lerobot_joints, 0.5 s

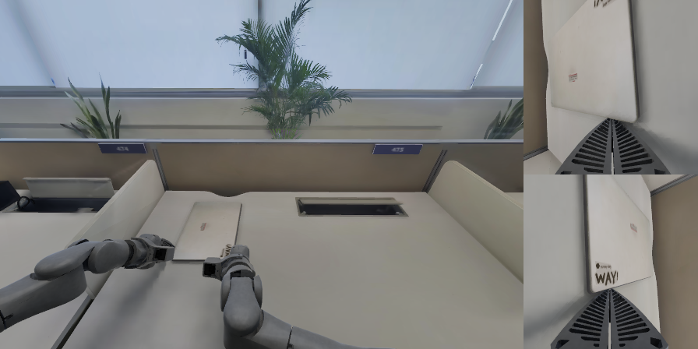R joints -32 -3 -70 -88 -60 -64 27, 559 122 20, 79 15 -60, 61 -4 79, 0. L joints 57 67 18 -105 24 14 -31, 570 367 14, 65 -11 -75, -75 6 -66, 0. Base. Camera 49 24 670, 85 1 -53, 1 -100 0
{"right_j1.pos": -31.9, "right_j2.pos": -2.7, "right_j3.pos": -70.1, "right_j4.pos": -88.5, "right_j5.pos": -60.2, "right_j6.pos": -64.1, "right_j7.pos": 27.2, "right_grip.pos": 0, "left_j1.pos": 57.5, "left_j2.pos": 66.5, "left_j3.pos": 18.1, "left_j4.pos": -105.5, "left_j5.pos": 23.8, "left_j6.pos": 14.3, "left_j7.pos": -30.7, "left_grip.pos": 0, "forward.pos": 0.0, "left.pos": 0.0, "turn_left.pos": 0.0}

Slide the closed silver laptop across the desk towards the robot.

{"right_j1.pos": -34.7, "right_j2.pos": -6.8, "right_j3.pos": -70.2, "right_j4.pos": -94.6, "right_j5.pos": -64.1, "right_j6.pos": -63.2, "right_j7.pos": 30.5, "right_grip.pos": 0, "left_j1.pos": 66.2, "left_j2.pos": 68.3, "left_j3.pos": 14.0, "left_j4.pos": -112.6, "left_j5.pos": 23.0, "left_j6.pos": 20.5, "left_j7.pos": -27.1, "left_grip.pos": 0, "forward.pos": 0.0, "left.pos": 0.0, "turn_left.pos": 0.0}
